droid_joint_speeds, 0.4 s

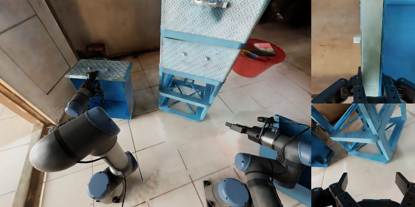R joints -100 -46 -146 -30 124 6, 315 -374 324, 71 43 -56, 17 -88 -45, 87. L joints -45 -94 -127 37 42 92, 595 455 431, 100 -6 -5, -5 0 -100, 29. Camera -58 47 973, 62 2 -79, 4 -100 0

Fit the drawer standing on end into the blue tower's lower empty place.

[0.00, 0.00, 0.00, 0.00, 0.00, 0.00, 0.00, -0.05, 0.26, 0.05, -0.39, 0.13, 0.05, 1.00]
